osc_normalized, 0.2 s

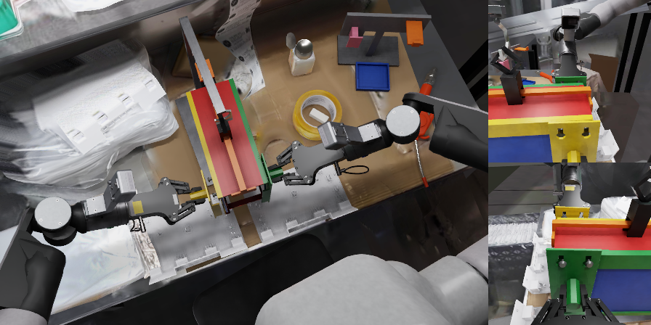R 311 -98 157, 20 92 -35, 97 -23 -3, 17. L 349 60 154, -24 -91 -33, -97 23 5, 17. Camera 135 75 1077, 24 -13 -96, -49 -87 0

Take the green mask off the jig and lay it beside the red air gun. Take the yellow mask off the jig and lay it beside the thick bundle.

[0.005, -0.002, 0.002, -0.006, -0.002, 0.003, 1.00, 0.006, 0.005, 0.000, 0.000, 0.000, 0.000, 1.00]
